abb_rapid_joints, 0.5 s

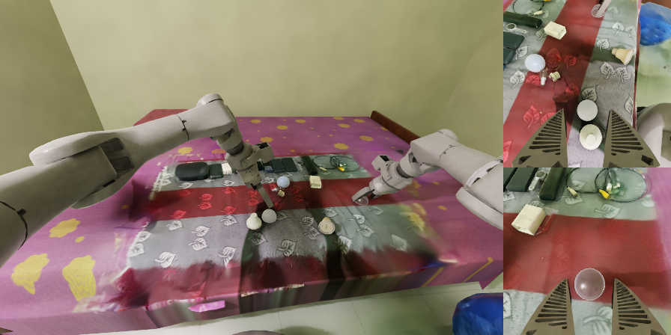R joints 17 -39 -58 -30 36 -49 36, 713 -462 26, 45 9 -89, 18 -98 -1, 78. L joints -25 24 73 -78 -29 64 -50, 613 -25 117, 14 -40 -91, -94 -34 0, 78. Base. Camera 44 24 615, 84 0 -54, 0 -100 0
T_ROB_R: MoveAbsJ [16.8,-39.0,-58.1,-30.0,35.7,-48.8,35.6], vmax, fine, tool0;
T_ROB_R: g_MoveTo 78.1;
T_ROB_L: MoveAbsJ [-24.7,24.3,73.2,-77.5,-29.5,63.6,-50.1], vmax, fine, tool0;
T_ROB_L: g_MoveTo 77.7;
Set_base [0.0,0.0,0.0];

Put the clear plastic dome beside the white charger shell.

T_ROB_R: MoveAbsJ [15.0,-39.2,-53.9,-32.0,32.6,-50.1,35.4], vmax, fine, tool0;
T_ROB_R: g_MoveTo 80.7;
T_ROB_L: g_MoveTo 78.2;
Set_base [-0.3,-0.3,0.0];
